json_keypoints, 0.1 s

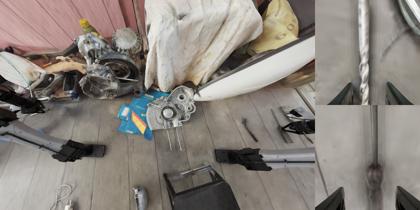R 168 -777 49, -4 7 -100, 16 -98 -8, 55. L 247 853 14, -10 18 -98, 90 44 -1, 36. Camera 92 3 612, 34 3 -94, 3 -100 -2
{"right": {"points": [172.4, -785.7, 169.1, 161.6, -740.2, 52.4, 174.0, -814.1, 46.6]}, "left": {"points": [258.9, 831.3, 131.5, 272.0, 865.2, 13.8, 222.1, 840.7, 14.3]}}

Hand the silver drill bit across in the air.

{"right": {"points": [173.0, -786.0, 174.9, 162.7, -741.4, 57.6, 175.4, -816.2, 52.8]}, "left": {"points": [258.9, 831.4, 131.5, 271.7, 865.2, 13.8, 222.7, 841.1, 14.2]}}
